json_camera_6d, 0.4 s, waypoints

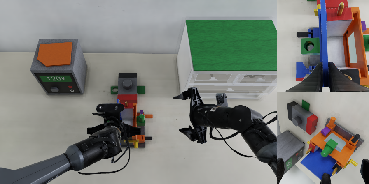R 136 69 706, -52 2 86, 19 98 10, 99. L -75 119 760, 0 -2 100, 100 1 0, 6. Camera 865, 0 -51 -86
{"right": {"position": [0.136, 0.069, 0.706], "rotation": [0.834, -0.214, 0.509, 0.192, 0.977, 0.096], "gripper": 0.099}, "left": {"position": [-0.075, 0.119, 0.760], "rotation": [0.009, -1.000, -0.021, 1.000, 0.009, -0.005], "gripper": 0.006}}

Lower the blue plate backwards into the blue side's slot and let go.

{"right": {"position": [0.136, 0.069, 0.706], "rotation": [0.834, -0.214, 0.509, 0.191, 0.977, 0.096], "gripper": 0.099}, "left": {"position": [-0.075, 0.119, 0.763], "rotation": [0.002, -1.000, -0.019, 1.000, 0.002, -0.001], "gripper": 0.000}}
